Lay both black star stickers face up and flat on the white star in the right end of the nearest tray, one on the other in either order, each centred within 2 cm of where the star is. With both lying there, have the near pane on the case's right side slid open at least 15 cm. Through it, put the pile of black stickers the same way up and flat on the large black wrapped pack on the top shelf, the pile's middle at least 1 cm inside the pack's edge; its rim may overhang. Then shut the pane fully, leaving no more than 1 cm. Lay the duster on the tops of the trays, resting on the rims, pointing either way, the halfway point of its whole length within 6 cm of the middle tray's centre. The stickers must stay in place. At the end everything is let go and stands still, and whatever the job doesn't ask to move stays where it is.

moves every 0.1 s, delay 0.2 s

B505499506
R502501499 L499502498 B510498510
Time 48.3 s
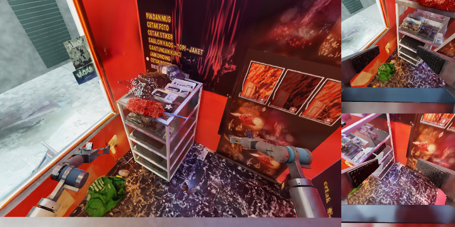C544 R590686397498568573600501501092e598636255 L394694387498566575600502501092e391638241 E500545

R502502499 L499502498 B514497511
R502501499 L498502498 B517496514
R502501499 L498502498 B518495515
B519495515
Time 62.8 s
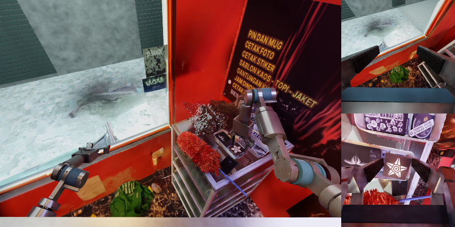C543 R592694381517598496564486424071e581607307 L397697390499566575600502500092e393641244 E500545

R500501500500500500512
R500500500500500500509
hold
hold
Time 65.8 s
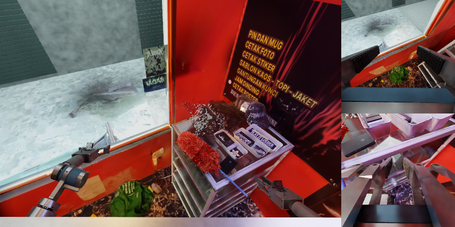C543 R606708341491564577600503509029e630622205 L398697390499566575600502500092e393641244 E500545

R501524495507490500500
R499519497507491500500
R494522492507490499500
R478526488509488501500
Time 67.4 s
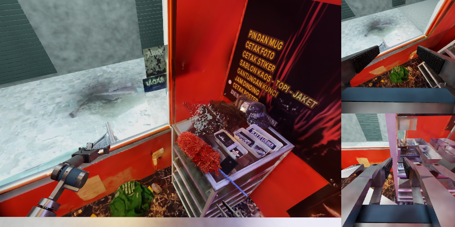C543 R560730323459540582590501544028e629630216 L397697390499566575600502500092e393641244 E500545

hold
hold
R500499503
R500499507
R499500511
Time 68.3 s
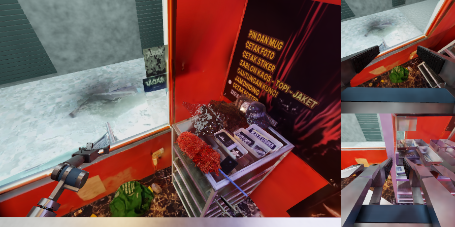C543 R560730329460540582590500544028e628631219 L397697390499566575600502500092e393641244 E500545

R500500501499500500472
R500500500500500500484
R500500500500500500493
R500500500500500500493
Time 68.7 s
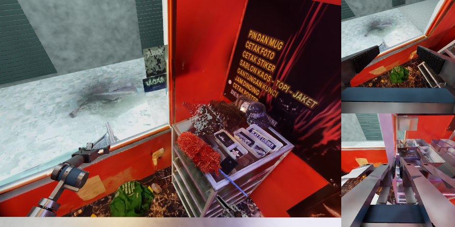C543 R559730330459541582590500545008e628632220 L397697390499566575600502500092e393641244 E500545

R500500500500500500493
R504499502
R509499504
R518500509
R525500513
R529500514
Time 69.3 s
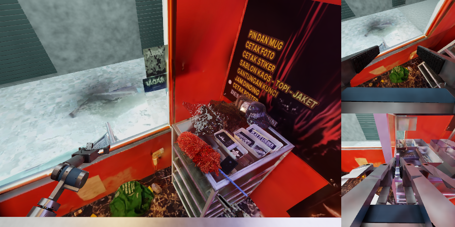C543 R562730332459541582589500545008e631631222 L397697390499566575600502500092e393641244 E500545

R532500516
R532500516
R532499517
R532499517
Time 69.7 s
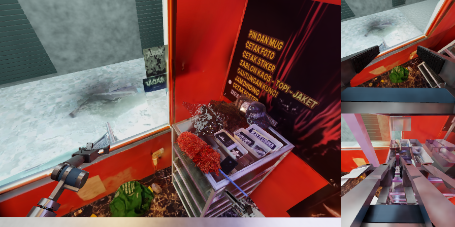C543 R577730339459541582589500545008e637628228 L397697390499566575600502500092e393641244 E500545

R531500515
R531500515
R532500517
R530499516e501499509
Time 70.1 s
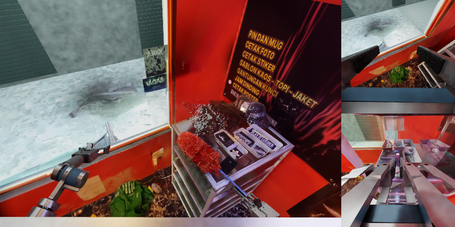C543 R588730345459541582589500545008e641627233 L397697390499566575600502500092e393641244 E500545

R529499515e499501507
R519501509
R512500507
R506500503500500500515
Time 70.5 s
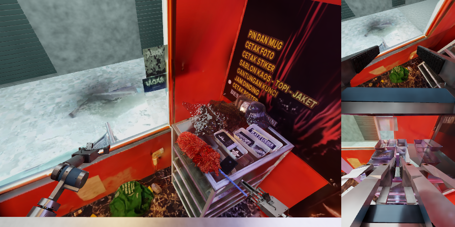C543 R600730350459541582589500545008e642626236 L397697390499566575600502500092e393641244 E500545

R501500501500500500515
R500500500500500500513
hold
hold
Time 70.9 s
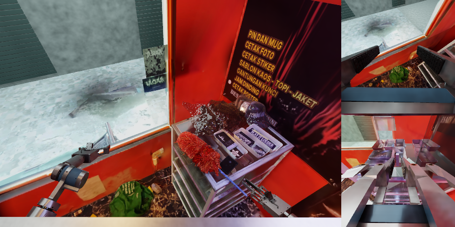C543 R602730351459541582590501544020e643626238 L397697390499566575600502500092e393641244 E500545

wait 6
R502498495
R504496490
R507490481499500499500
R508485475498500499500
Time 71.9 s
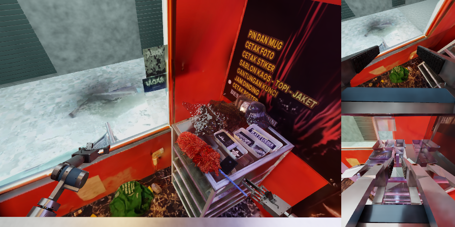C543 R602729348459541582589500545020e647622234 L397697390499566575600502500092e393641244 E500545

R506475479492499496521
R500464485488499494521
R498454492484499491514e549437505
R494447495481498489500
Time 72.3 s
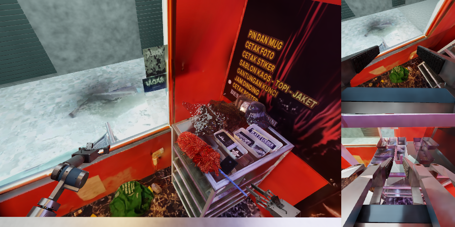C543 R603719341460551576589501546038e657610231 L397697390499566575600502500092e393641244 E500545

R493451496481497487500
R489453499479497489500
R473457495475496490500e500500527
R468463495478493489500
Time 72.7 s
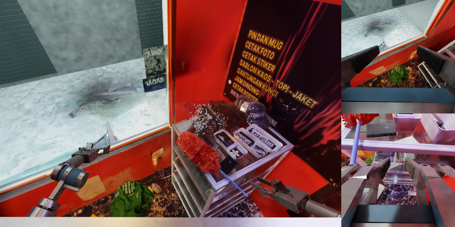C543 R601701339471576558588497548040e669593240 L397697390499566575600502500092e393641244 E500545

R465473499480492488500
R465482499481492487500
R469488498484493488500e455535567
R468490501486493490500e448533560
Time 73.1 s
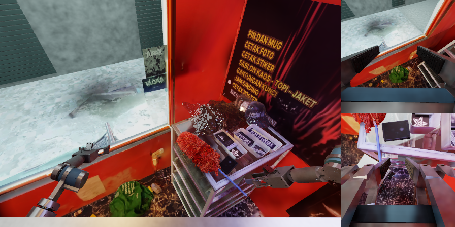C543 R587689337482594528582499557040e662599260 L397697390499566575600502500092e393641244 E500545

R472503500490496494500
R478514502494496497500
R489515501497498498500e479517506
R494512501e485517496
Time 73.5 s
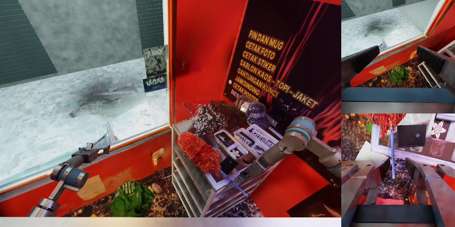C543 R576690338490599512578500563040e647609280 L397697390498566575600502500092e393641244 E500545

R497506500
R499502499
hold
hold
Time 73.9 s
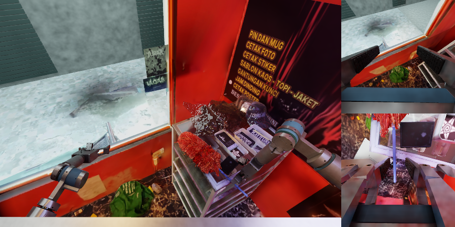C543 R575693338491599511578500563040e643613280 L397697390499566575600502500092e393641244 E500545

R499505499
R498510497
R496514496
R496518495
R497515496
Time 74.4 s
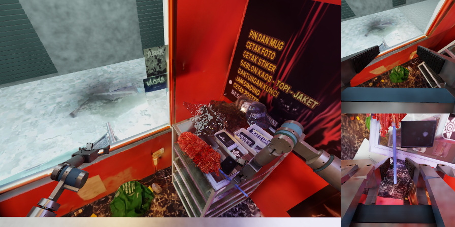C543 R574696338491599512578500563040e642614279 L397697390499566575600502500092e393641244 E500545

R497512496499499500500e493510492
R499506498499499500460e494508494
R499502498500500500460
R500500500500500500472
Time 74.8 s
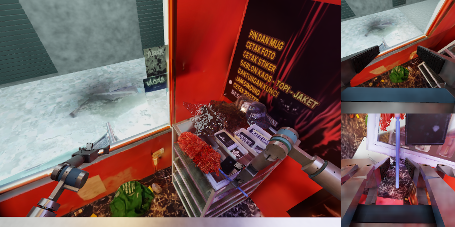C543 R573702336491599510577500564028e640617277 L397697390499566575600502500092e393641244 E500545

R500500500500500500491
R500500500500500500492
R500500500500500500492
R500494500
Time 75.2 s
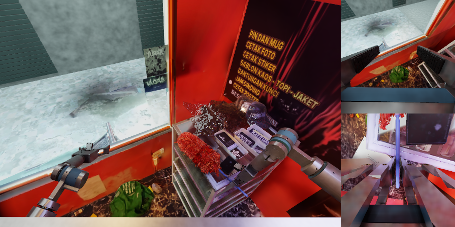C543 R573702336491599511577500564009e640617277 L397697390499566575600502500092e393641244 E500545

R500488500
R500476498500501501492
R503464497501501501492
R510457491504504502492
R515453485507507504492
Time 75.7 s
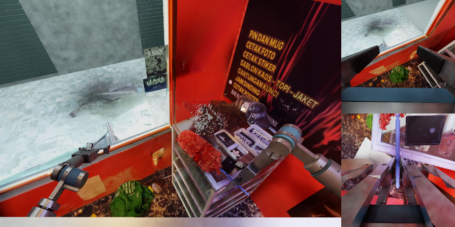C543 R573692335491599511578500563009e643615276 L397697390499566575600502500092e393641244 E500545

R516464489506511504492
R514476493503515503492
R510488500502519501492e497506493
R508497506501522500492e487513499
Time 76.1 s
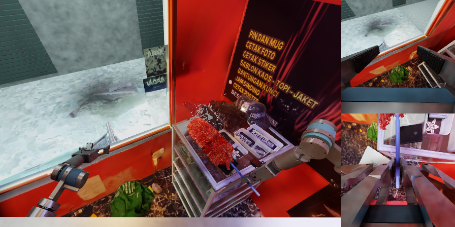C543 R579676331488597521587500548009e649612271 L397697390499566575600502500092e393641244 E500545

R506501507500523500492
R506500508500524500492
R506500507500523500492
R505500507500523500492
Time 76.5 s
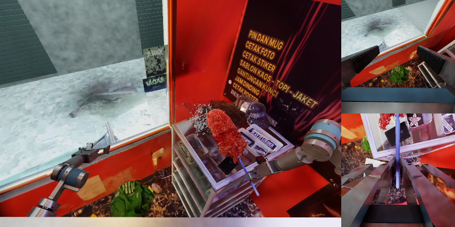C543 R582675334496597524599501515009e646615271 L397697390499566575600502500092e393641244 E500545

R505500507500523500492
R506500508500523500492
R507502515498523500492e477510512
R509504522497523501492e476508516
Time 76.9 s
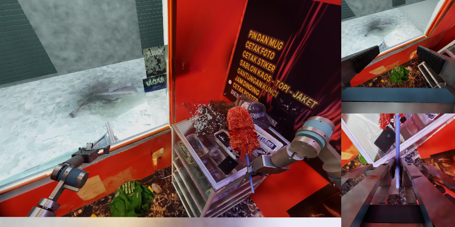C543 R585676337504597524598501478009e639619275 L397697390499566575600502500092e393641244 E500545

R510507531496522502492
R512509538494519503492
R510514530495513503492
R505518520498508502492
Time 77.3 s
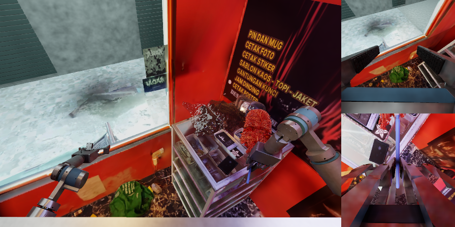C543 R591679349509599514585500448009e631620281 L397697390499566575600502500092e393641244 E500545

R502517509499504501492
R500513502
R499507501
R500502500
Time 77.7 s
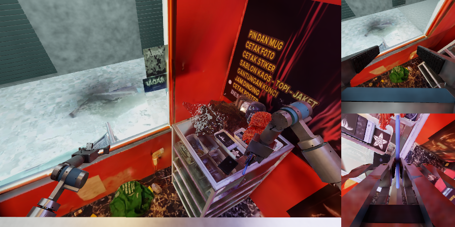C543 R592685355507599512581501441009e628620285 L397697390499566575600502500092e393641244 E500545

hold
hold
R500504500
R500509500
R500511500499500499492
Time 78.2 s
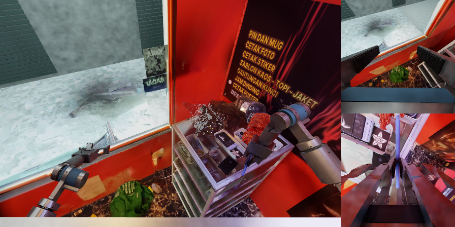C543 R592686355507599512581501441009e628621284 L397697390499566575600502500092e393641244 E500545

R500510500
R499506500500500500528
R499501501500500500528
R500500500500500500523
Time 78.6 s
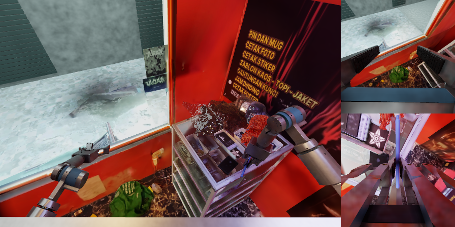C543 R592691355508599512581500441021e627621284 L397697390499566575600502500092e393641244 E500545

R500500500500500500507
hold
hold
hold
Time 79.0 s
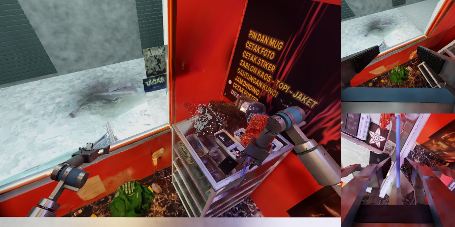C543 R592691355508599511581500441035e627621284 L397697390499566575600502500092e393641244 E500545

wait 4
R500497500501502499500
R500494500502504499500
R500487500503507497500
R501481500504511496500
R496482499506510495500
R492482501508510492500
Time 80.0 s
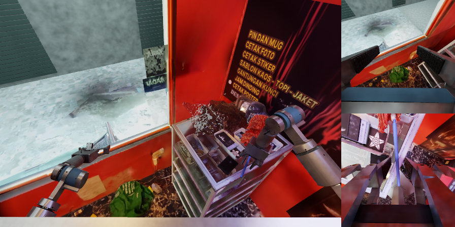C543 R592686354514598514574499432035e624622285 L397697390499566575600502500092e393641244 E500545

R481489501511506489540
R472496501513501486540
R466498500514500484540
R465497501514501484523
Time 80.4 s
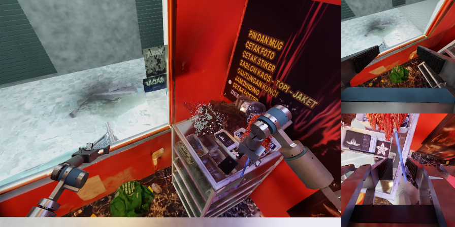C543 R585681355531591528566500425065e615624287 L397697390499566575600502500092e393641244 E500545

R467500500513500484512
R469502501514500484500
R480513503513500485500e457515482
R486522505512499487500e461517472
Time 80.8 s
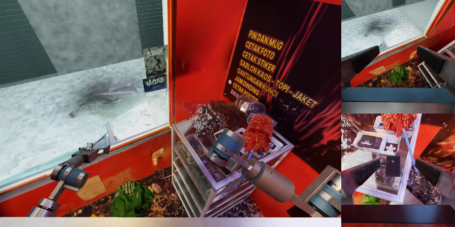C543 R572681356552573544565500424087e597628287 L397697390499566575600502500092e393641244 E500545

R496527504509500490500
R503527505506500492500
R503520503504500494500e484509479
R502513502502500497500e486509477
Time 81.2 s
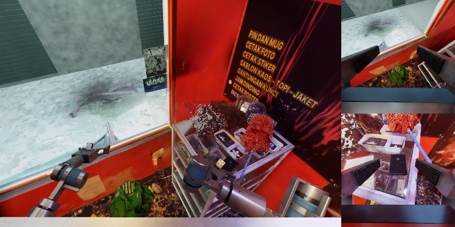C543 R570691358562557554565501424087e584633280 L397697390499566575600502500092e393641244 E500545

R500506500
hold
hold
hold
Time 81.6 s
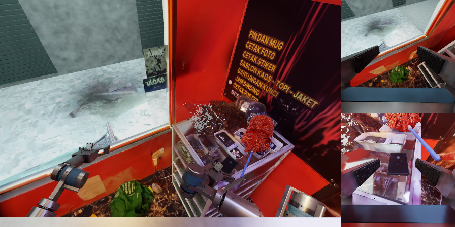C543 R570695359564554555565501424087e581635275 L397697390499566575600502500092e393641244 E500545

hold
R501504501
R502508501
R503511501e493504486
R503513501e490505483
R502512499
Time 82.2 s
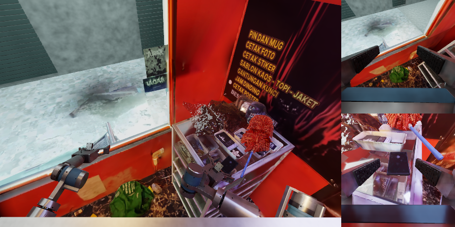C543 R571698359564554555565501424087e579635273 L397697390499566575600502500092e393641244 E500545

R502509500500501500500
R501505500501501500463
R500501500500500500463e496501496
R500500500500500500473
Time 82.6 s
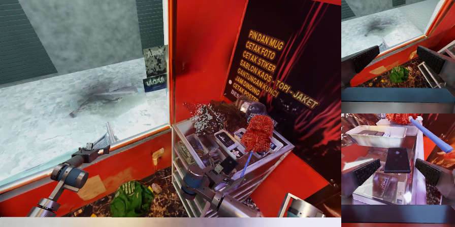C543 R572701359564554554564501423078e578636270 L397697390499566575600502500092e393641244 E500545

R500500500500500500487
R500500500500500500487
R500500500500500500487
R498494499
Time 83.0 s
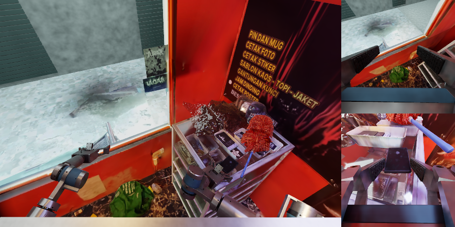C543 R572701360564554555564501423063e577637269 L397697390499566575600502500092e393641244 E500545

R497489498
R493488490501498499490
R490489483501496499490
R485495471501493498490e503510465
R482499462503490497490e504512453
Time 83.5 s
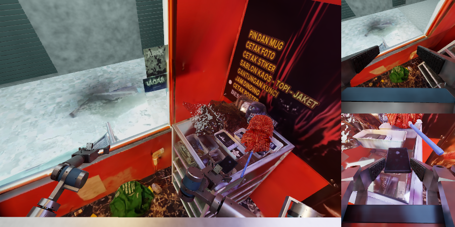C543 R568696356563553557567501425063e579638264 L397697390499566575600502500092e393641244 E500545

R489501460503485498490
R496500462502480498490
R506501466501478498490e559503442
R511501470501477499490e564495440
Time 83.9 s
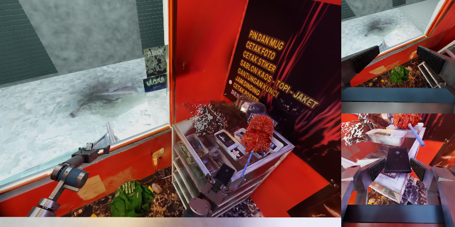C543 R562696340550549572581502442063e590641247 L397697390499566575600502500092e393641244 E500545

R514500469502477499490
R513500469502476498490
R516505470501476499490e574467463
R519509472501476499490e568459464
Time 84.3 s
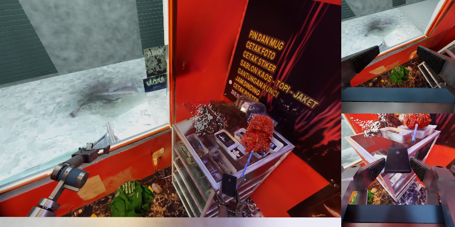C543 R566696327523546586597502474063e618636228 L397697390499566575600502500092e393641244 E500545

R526517474500476499490
R530525476499476498490
R529534487498479497490e539464493
R525540496497482497490e521478494
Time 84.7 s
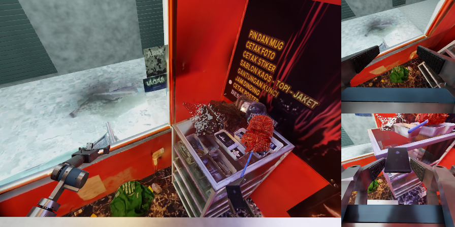C543 R575703315491546588600503509063e644622219 L397697390499566575600502500092e393641244 E500545

R517547503496486498490
R515552513496489498490
R509549522497491498490
R504545524497492498490e482520514
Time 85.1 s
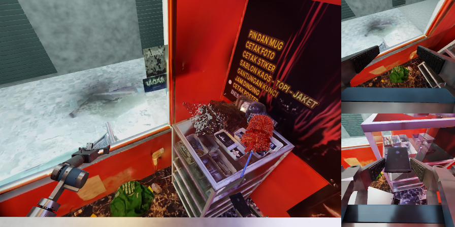C543 R584723317474551582595502530063e651616221 L397697390499566575600502500092e393641244 E500545

R497533525498495498490e480520511
R491522526499497498490
R490512520
R493505515
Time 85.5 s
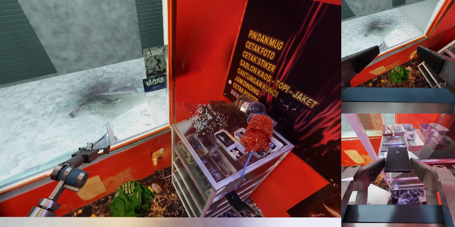C543 R583738327468554578593500537063e645623227 L397697390499566575600502500092e393641244 E500545

R496502507e491506495
R499501501e494503492
hold
hold
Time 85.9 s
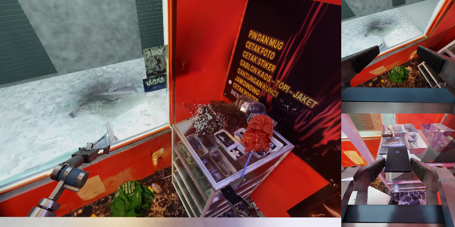C543 R582739332468554578593500538063e641626229 L397697390499566575600502500092e393641244 E500545

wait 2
R497501505
R495502510
R489504521
R485506530e477515508
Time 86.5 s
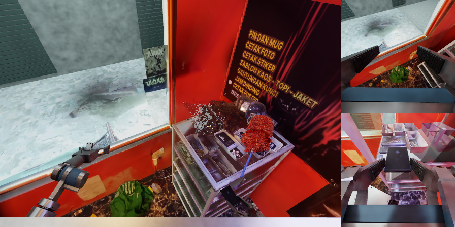C543 R580740332468554577592500538063e638628230 L397697390499566575600502500092e393641244 E500545

R479507540e469519515
R474510545
R474508547
R477506543
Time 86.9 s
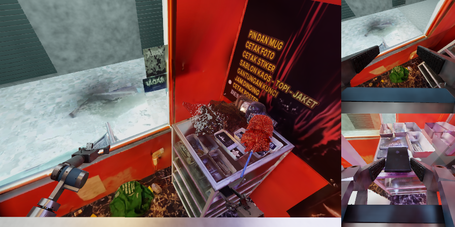C543 R572744351468554578593500538063e628634239 L397697390499566575600502500092e393641244 E500545

R478504540
R479503538e471507529
R481502536
R482502533
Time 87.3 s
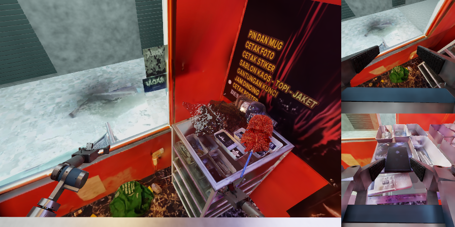C543 R564746367468554578593501537063e618638251 L397697390499566575600502500092e393641244 E500545

R487503522
R492504514
R496506507
R496506503
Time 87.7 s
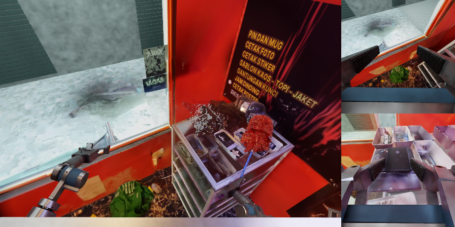C543 R560748377468554578593501537063e609639261 L397697390499566575600502500092e393641244 E500545

R498503501501499499516
R498500501501499500516
R499500500500500500514
R500500500500500500505
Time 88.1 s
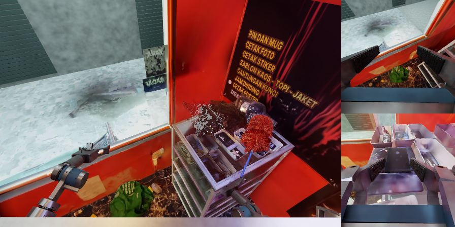C543 R559749378468554578593500538074e604639262 L397697390499566575600502500092e393641244 E500545

hold
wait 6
R502496496
R503493493
R511490483
